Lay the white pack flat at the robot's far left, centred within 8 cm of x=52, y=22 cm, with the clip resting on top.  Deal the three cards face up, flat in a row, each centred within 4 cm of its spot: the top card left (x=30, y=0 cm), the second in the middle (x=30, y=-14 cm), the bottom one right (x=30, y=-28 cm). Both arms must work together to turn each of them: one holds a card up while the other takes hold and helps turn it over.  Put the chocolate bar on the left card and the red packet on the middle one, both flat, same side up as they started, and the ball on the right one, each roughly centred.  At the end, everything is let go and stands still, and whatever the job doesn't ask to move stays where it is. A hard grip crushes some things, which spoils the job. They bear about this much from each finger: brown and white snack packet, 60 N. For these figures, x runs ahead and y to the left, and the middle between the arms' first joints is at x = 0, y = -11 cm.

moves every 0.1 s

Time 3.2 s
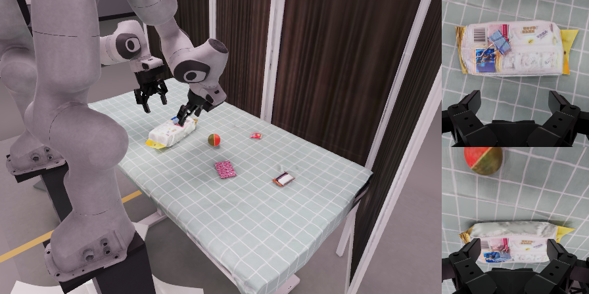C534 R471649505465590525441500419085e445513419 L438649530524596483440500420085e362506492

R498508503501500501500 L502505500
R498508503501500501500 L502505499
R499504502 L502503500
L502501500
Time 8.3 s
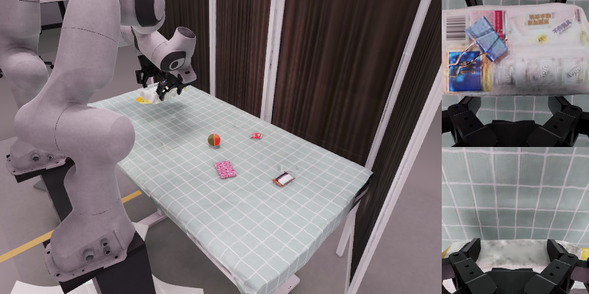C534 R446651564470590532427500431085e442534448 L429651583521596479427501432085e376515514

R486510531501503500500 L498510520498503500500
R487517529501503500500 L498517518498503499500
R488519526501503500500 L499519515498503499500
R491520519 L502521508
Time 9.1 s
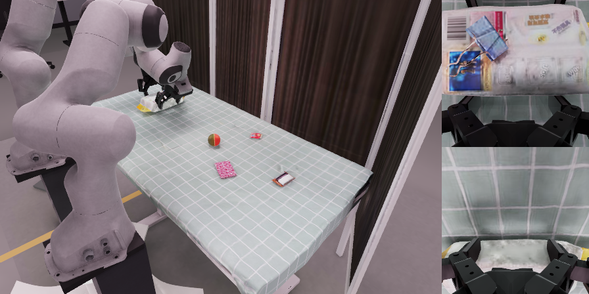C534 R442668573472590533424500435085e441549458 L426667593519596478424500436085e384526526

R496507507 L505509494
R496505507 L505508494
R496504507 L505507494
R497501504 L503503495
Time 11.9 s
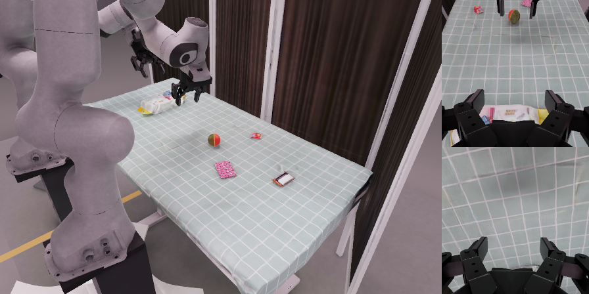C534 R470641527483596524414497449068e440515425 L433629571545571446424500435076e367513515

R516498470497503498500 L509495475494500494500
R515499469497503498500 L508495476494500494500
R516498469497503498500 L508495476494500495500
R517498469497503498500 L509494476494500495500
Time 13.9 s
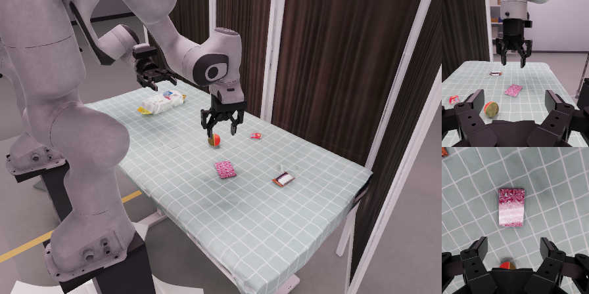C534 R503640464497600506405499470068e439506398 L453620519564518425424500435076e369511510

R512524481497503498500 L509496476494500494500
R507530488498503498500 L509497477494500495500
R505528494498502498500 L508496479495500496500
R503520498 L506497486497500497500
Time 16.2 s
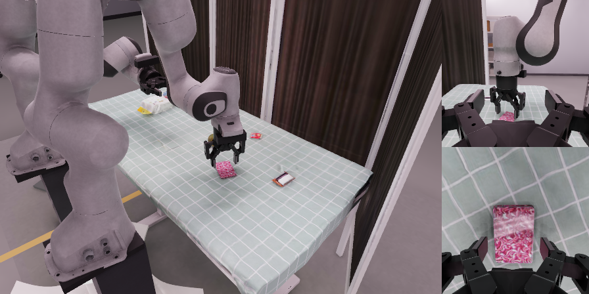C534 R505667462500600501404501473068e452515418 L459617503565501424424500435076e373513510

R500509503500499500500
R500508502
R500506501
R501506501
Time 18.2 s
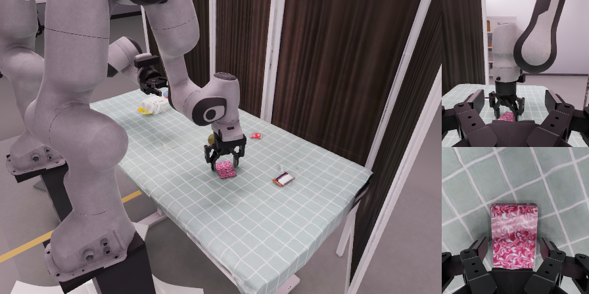C534 R505670463500600501404501472068e454517421 L459617503565501424424500435076e373513510

R500482500500500500460
R499494498499500500460
R500507497499500500460
R501506500500500500460
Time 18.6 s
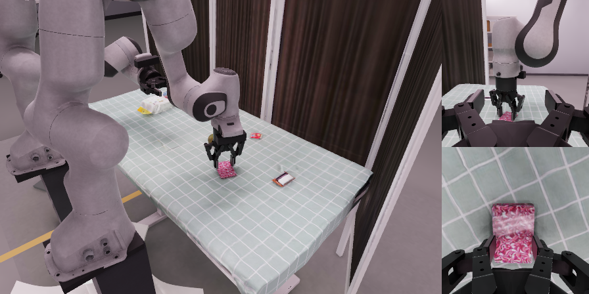C534 R505668462500600501404500472043e452515419 L459617503565501424424500435076e373513510

R501501502500500500460
R500502500500500500462
R500503499500500500471
R501503500500500500480
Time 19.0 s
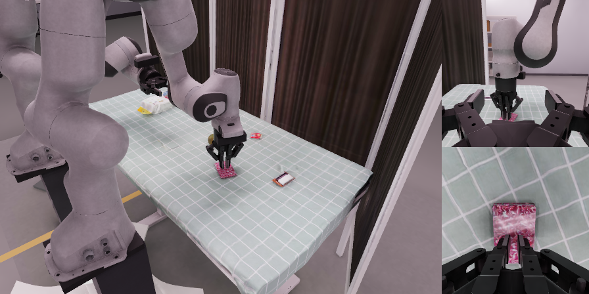C534 R505668462500600501404500472007e452515419 L459617503565501424424500435076e373513510

R500502500500500500489
hold
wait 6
R499501503
R499501505
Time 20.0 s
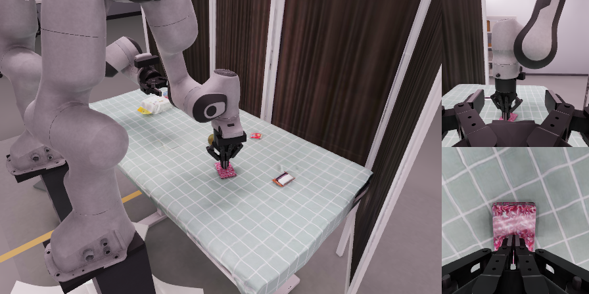C534 R505669463500600501404500472001e453516420 L459617503565501424424500435076e373513510

R498500507
R498500506
R499500503
hold
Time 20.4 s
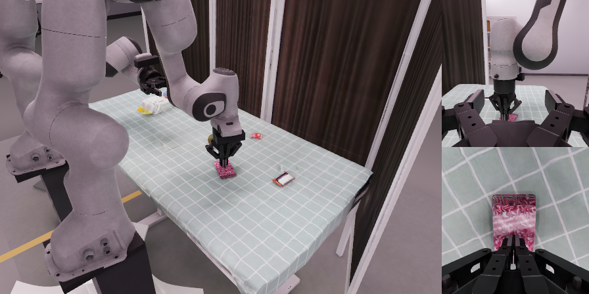C534 R504669465500600501404500472001e452516421 L459617503565501424424500435076e373513510

hold
hold
R499500504
R498500508
R496500511
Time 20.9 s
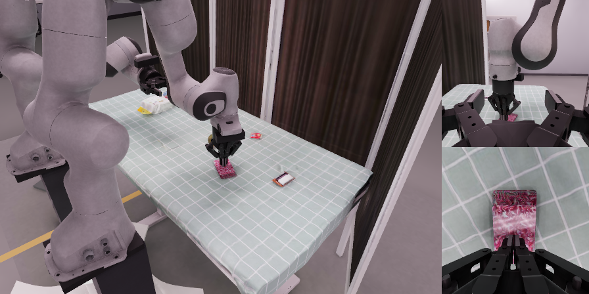C534 R504669467500600501404500472001e452516421 L459617503565501424424500435076e373513510

R496500511
R497500510
R498500510
R498499506
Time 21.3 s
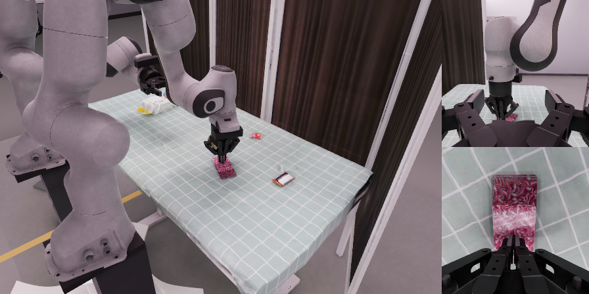C534 R503669471500600501404500472001e452517423 L459617503565501424424500435076e373513510

R499499502
R500495501
R500492501
R498493504500500500540
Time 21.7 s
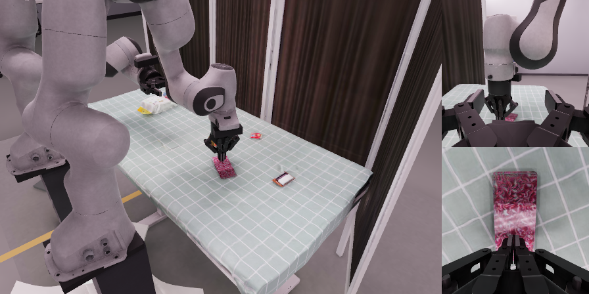C534 R503667472500600501404500472003e451516422 L459617503565501424424500435076e373513510

R497497506500500500540
R497501507500500499540
R498502507500500500540
R499504506500500500540
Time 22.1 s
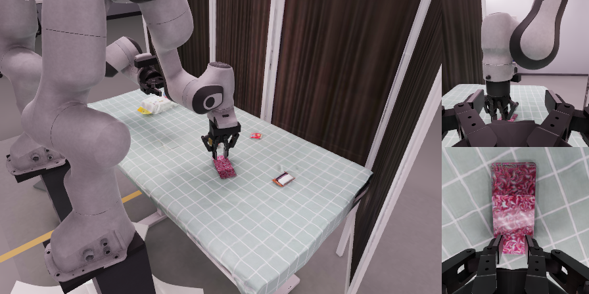C534 R501667474500600501404500472034e451517423 L459617503565501424424500435076e373513510

R499505505500500500539
R500504503500500500530
R500504502500500500522
R500504501500500500513
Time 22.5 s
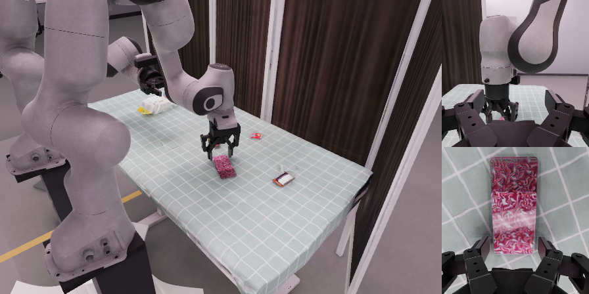C534 R501669475500600501404500472066e452518425 L459617503565501424424500435076e373513510

R500505501500500500505
R500504501
hold
hold
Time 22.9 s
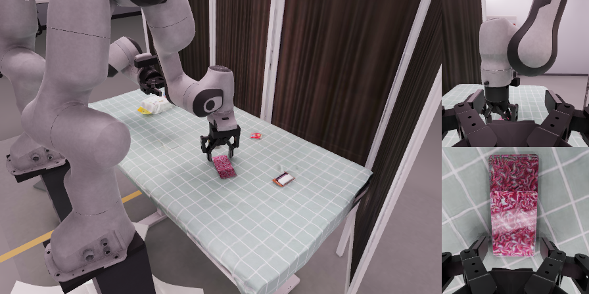C534 R501671476500600500404500472068e452519426 L459617503565501424424500435076e373513510

hold
hold
R500500500500500500479
R500500500500500500479
R500500500500500500482
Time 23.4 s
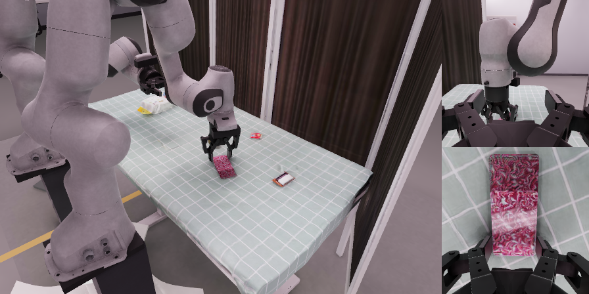C534 R501671476500600501404500472054e452519426 L459617503565501424424500435076e373513510

R500500500500500500491
R500500500500500500495
R500500499500500500495
R500500499500500500495
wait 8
R500489501502499501490
R499479501504499502490
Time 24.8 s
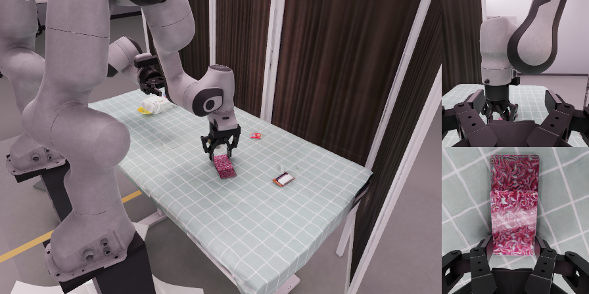C534 R501668476499600502404500471052e452517424 L459617503565501424424500435076e373513510

R497469502510498505490
R494469502514496508490
R491472504516496510490
R488473507516496510490
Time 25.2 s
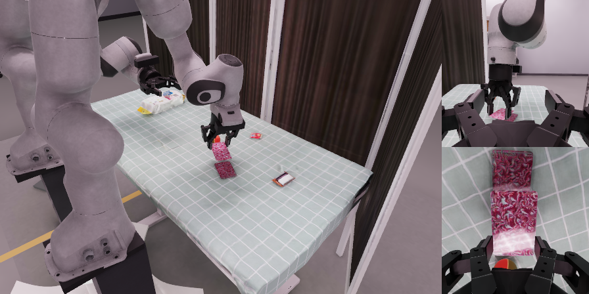C534 R499656477488597522406496466052e449511412 L459617503565501424424500435076e373513510

R484474512517496509490
R482475511517496509490
R480478511517496509490
R479479513516497509490
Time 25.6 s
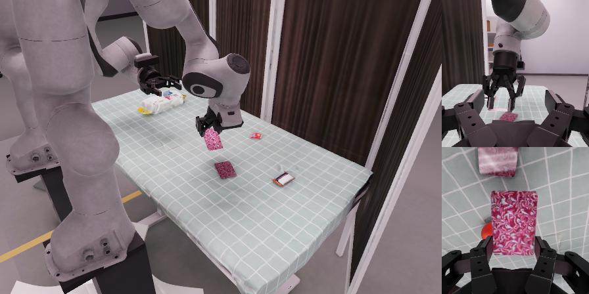C534 R491646482474586543409492460052e444508405 L459617503565501424424500435076e373513510

R477481514516497509490
R477481514516496509490
R478481513517496509490
R479482512516496509490
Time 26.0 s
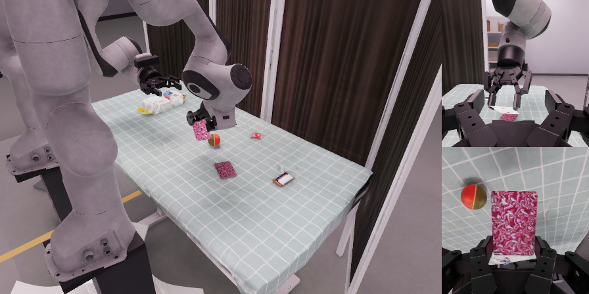C534 R481638488460569560412491453052e443507403 L459617503565501424424500435076e373513510

R478482512516496509490
R478481513516497508490
R479479512516497508490
R479479511516496509490
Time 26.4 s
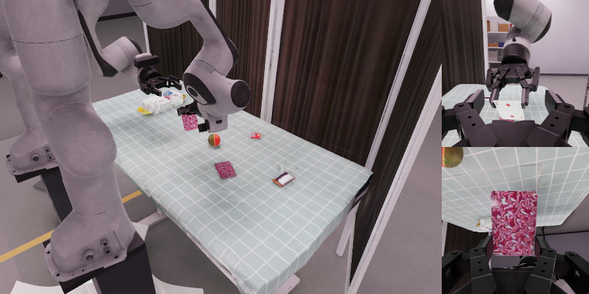C534 R472629493449548572416493446052e443507402 L459617503565501424424500435076e373513510

R483476510516496509490
R486476509516497509490
R488473507516496509490
R490472506515496509490
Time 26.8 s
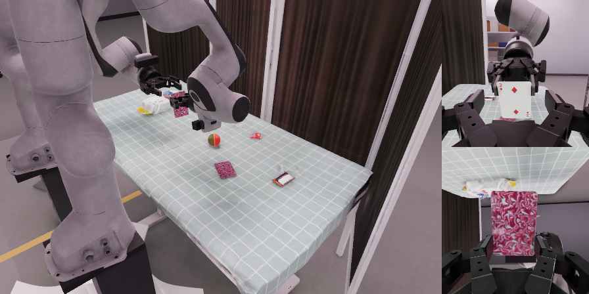C534 R465618496441522577420496440052e446508402 L459617503565501424424500435076e373513510

R497483503509498505490
R499486502508498504490
R498484502508497505490
R499483502509498506490
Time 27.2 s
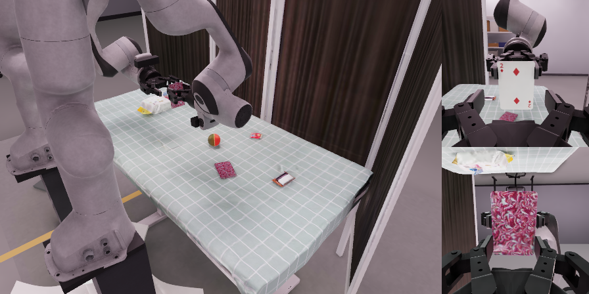C534 R464611497437508577422498437052e448509403 L459617503565501424424500435076e373513510

R501489501506499504490
R499490500504499502490
R500491500
R500491500501499501490
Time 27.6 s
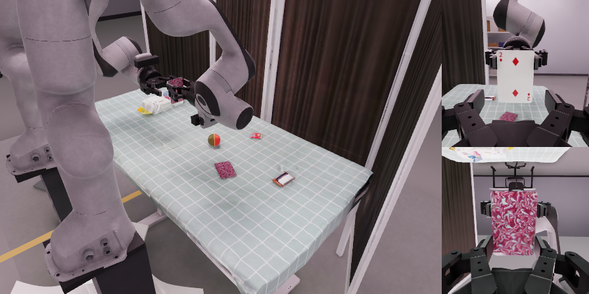C534 R464607497436502577423500436052e449509403 L459617503565501424424500435076e373513510

R500492500501499502490
R500493500502499502490
R501493500
R500495500
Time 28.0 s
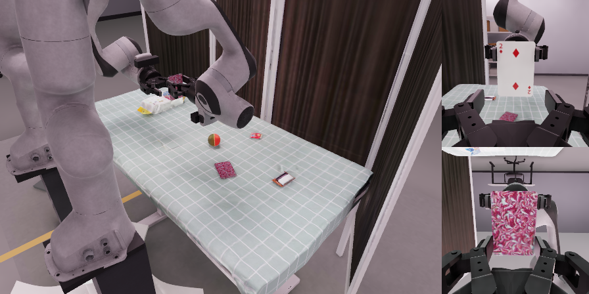C534 R464604497436499577423500436052e449509403 L459617503565501424424500435076e373513510

R500498500
hold
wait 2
L504497494
L507494490
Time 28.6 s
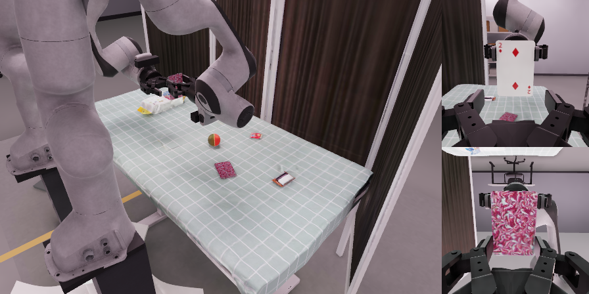C534 R464604497436500577423499436052e448509402 L460616502565501424424500435076e373512510

L508493489500500499500
L506496492
L505499494
L505500493
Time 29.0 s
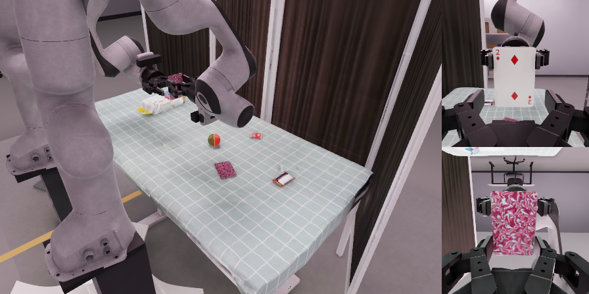C534 R464604497436500577423499436052e448509402 L463614499565500424424500435076e373512508

L505500493
L505500495
L505500495
L504500496
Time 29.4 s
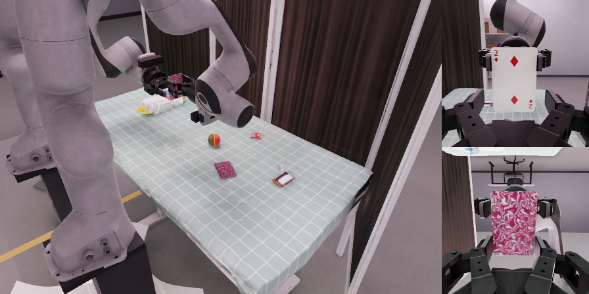C534 R464604497436500577423499436052e449509402 L464614497565500424424500435076e374512507

L502500498500499500471
L500500500500499500471
L500500499500499500474
L500500500501500500484
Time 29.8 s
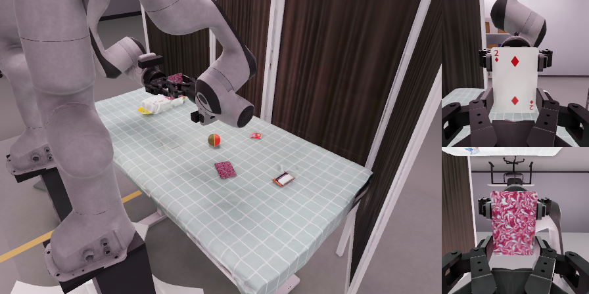C534 R464604497436500577423499436053e449509402 L465614497565500424424500435053e374512507

L500500499501500500494
L500500499500500500495
L500500499500500500495
L500500499500500500495
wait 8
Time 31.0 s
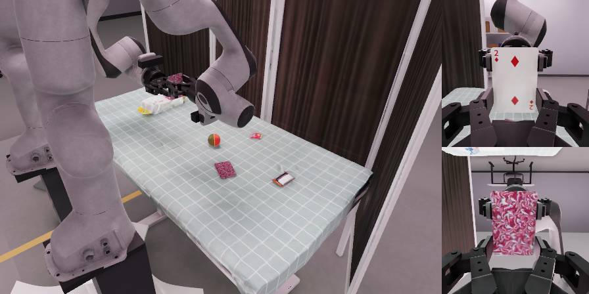C534 R464604497436499577423499436053e449509402 L465614496565500424424500435052e374511507

R500500501500500500516
R500500501500500500516
R500500501500500500516
R500500500500500500508 L500500502
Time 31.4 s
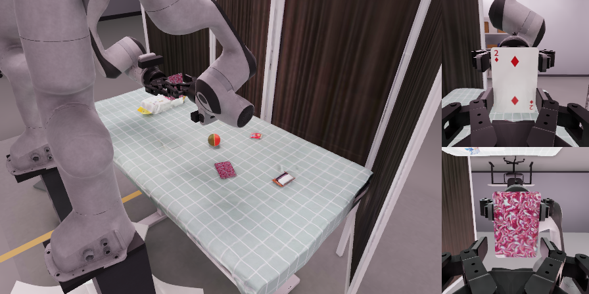C534 R464604498436500577423499436069e449509402 L465614496565500424424501435052e373511507

L500500503
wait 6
R500499499
hold
R506501492496501497500 L490507504506500505490
R512502486491502494500 L480513508512500510490
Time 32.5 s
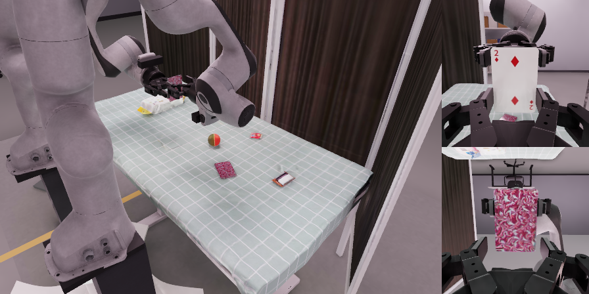C534 R466605496436504577423499436069e447508401 L462617498565508424424500435052e371510505

R516502482488503493500 L473513510515500513490
R514503484488503494500 L474511508514500513490
R513510487488502494500 L476515509514500512490
R514512487489502494500 L476515509514500512490
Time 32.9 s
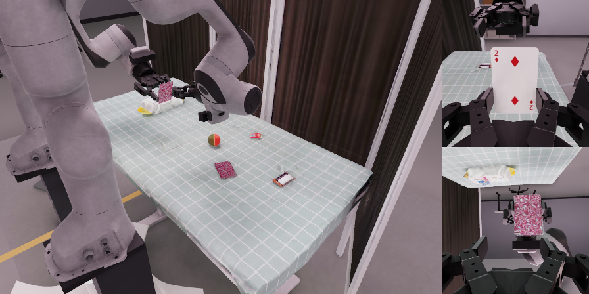C534 R472607489441524577420496440069e439506396 L452622503561536429424501435052e360506495

R514512488489503494500 L475515508514500513490
R514513488489503494500 L476514508515500513490
R512514489488503494500 L477514507515500512490
R512515490488503494500 L476516507514500512490
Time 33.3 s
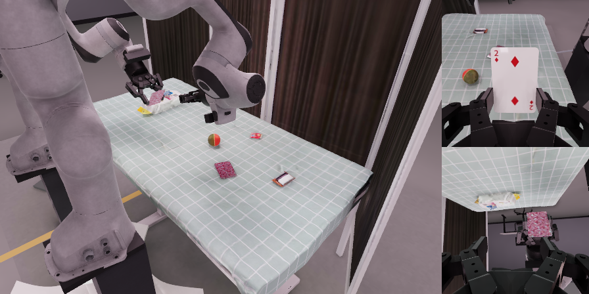C534 R478614484447542574417493444069e436505394 L442629507552561440424501435052e352504486

R512516491488503494500 L476518506514500513490
R511516491489502494500 L477519506514500513490
R512516491489502494500 L480520504515500512490
R512515491488503494500 L480523503515500512490
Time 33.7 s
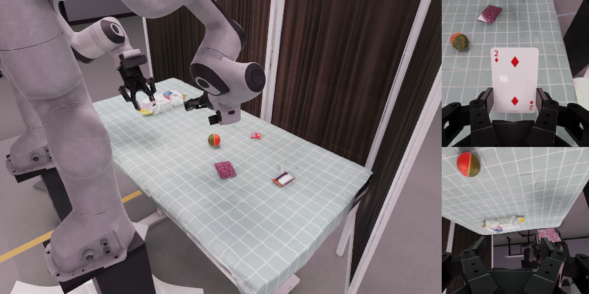C534 R483621480454558567415491449069e435505393 L432637510539580455424501436052e348504480

R512515492488503494500 L483525500515500513490
R512515492489503494500 L486526498514500513490
R512517491489503494500 L490528496514499513490
R512518491488503494500 L492530496515499513490
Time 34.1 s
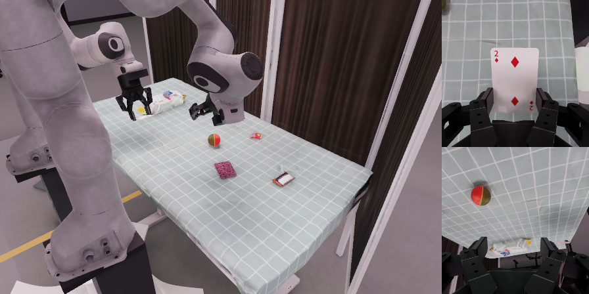C534 R488628476463573558412491454069e434505394 L427648510523594474424500435052e351504478

R512517492488503494500 L494530497515500513490
R512516492489503493500 L495528497515500512490
R513516491489502494500 L495528499514500512490
R512517491488503494500 L495528500514500512490
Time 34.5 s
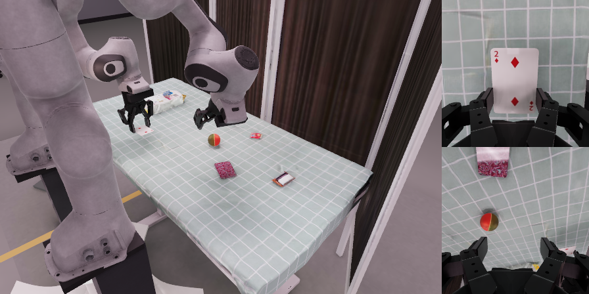C534 R493635471472584546409492459069e435505396 L424660508506600494423500436052e362505483

R513517492488503494500 L498523502509500508490
R513517493488503493500 L499520502506500504490e520507536
R512518492488503494500 L500517499e516507534
R512518492489503494500 L500514498e513507529
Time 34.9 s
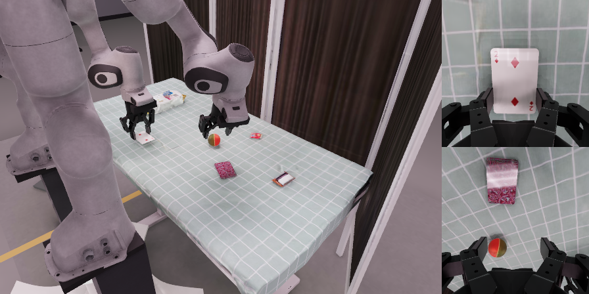C534 R498642468481593531407494464069e439506399 L424667508500600500423501436052e370507494

R511518492489503494500 L500509501
R511518492488503493500 L501506500
R510519494488503493500 L502502498500500500524
R510519494488503493500 L501501499500500500524
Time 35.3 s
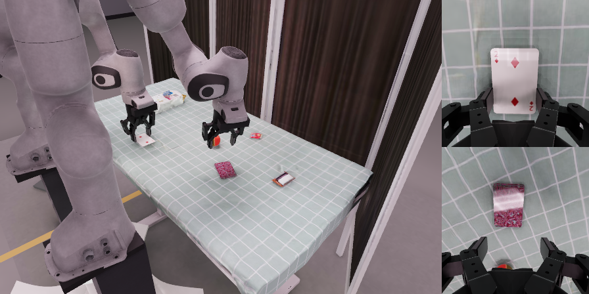C534 R502650464491598515405496468069e444508403 L424669508500600501424501436057e372509499

R509520495489503494500 L500500500500500500524
R508520496489503493500 L499500500500500500514
R506519498492502495500 L500485500499500500500
R504516499494501497500 L500470500498500499500
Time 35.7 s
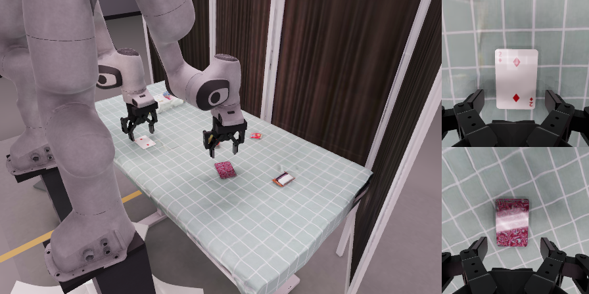C534 R504658462499600502404499471069e450510407 L425667509501600500424501435077e370508496

R504511500 L499458501494500495500e459486424
R503508501 L500453499490501491500e450490427
R501505502 L502459496488501490500e455494445
R501502501 L506457495486501488500e454497454
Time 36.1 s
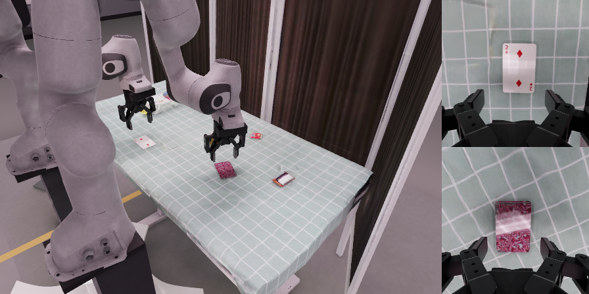C534 R505661462499600500404499471069e453512409 L424655511506600493424500435077e359505479

L508460495487501488500e459500466
L506471499491501491500
L500489503495501497500
L502491502495500497500
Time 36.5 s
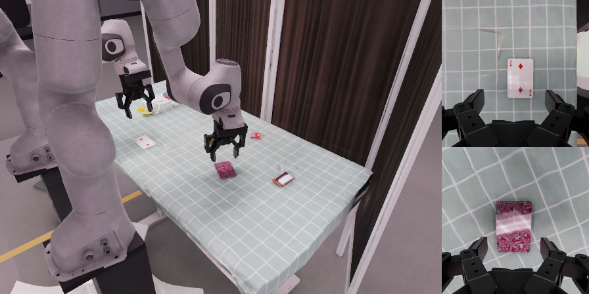C534 R505661462499600500404499471069e453512409 L427644511516597481424500435077e348505471

L503489501496500496500
L501490501497500497500
L500492500498500498500
L501493500498501498500
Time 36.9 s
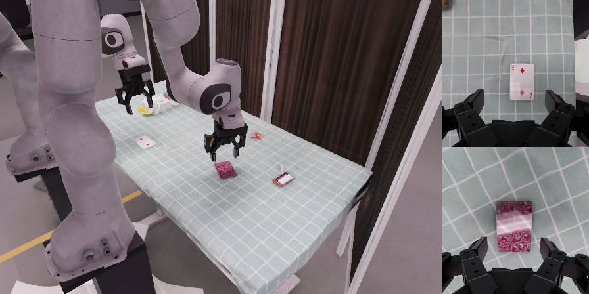C534 R505661462499600500404499471069e453512409 L427641511520595477424500435077e345505469

L501493501498501498500
L501493501497500498500
L501494501
L501496501
